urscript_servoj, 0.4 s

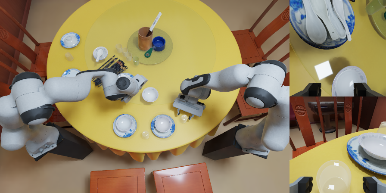R joints -13 28 -3 -135 67 120 -115, 143 -256 53, -74 31 -59, 38 93 0, 66. L joints -36 27 17 -115 7 158 -75, 273 64 169, 28 -20 -94, 66 -67 34, 42. Camera -225 -5 1264, 39 2 -92, 1 -100 -1
servoj([-0.2182, 0.4838, -0.0451, -2.3479, 1.1646, 2.0877, -2.0149]) # right
rq_move(38) # right
servoj([-0.6206, 0.4787, 0.3051, -2.0059, 0.1299, 2.7522, -1.3150]) # left
rq_move(118) # left

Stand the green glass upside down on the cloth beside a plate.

servoj([-0.2135, 0.3675, -0.0951, -2.3522, 1.0231, 2.0528, -1.9438]) # right
rq_move(57) # right
servoj([-0.6843, 0.3481, 0.4049, -2.1011, 0.1508, 2.5087, -1.4576]) # left
rq_move(84) # left
